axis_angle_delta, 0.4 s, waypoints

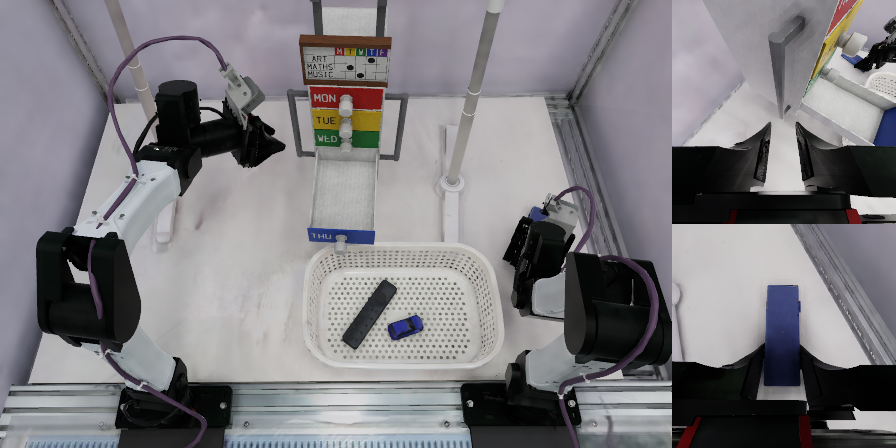R 309 -390 19, 78 -37 -50, -43 -90 1, 52. L 435 126 235, 51 -81 -28, -85 -53 -3, 36. Camera -175 0 944, 51 2 -86, 0 -100 -2

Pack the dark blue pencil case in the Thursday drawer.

right position: 0.2 0.0 3.0; rotation: 0.59 0.51 -0.62 0.9; gripper: 1.1
left position: -0.1 -0.1 0.0; rotation: -0.41 0.02 -0.91 0.4; gripper: 3.6
